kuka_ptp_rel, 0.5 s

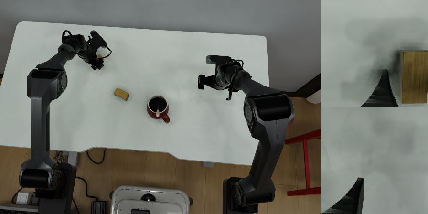R joints 10 123 -68 -9 31 19, 393 -231 128, 17 0 -99, -1 -100 0, 99. L joints 0 157 -113 -9 42 49, 520 272 16, 18 -16 -97, -69 -72 0, 60. Camera -26 -32 1151, 30 1 -95, 7 -100 1

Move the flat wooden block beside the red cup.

R: GRIP(99.8)
L: PTP_REL {A1 0.06, A2 0.38, A3 -0.99, A4 -0.05, A5 1.05, A6 0.09}
L: GRIP(0.0)
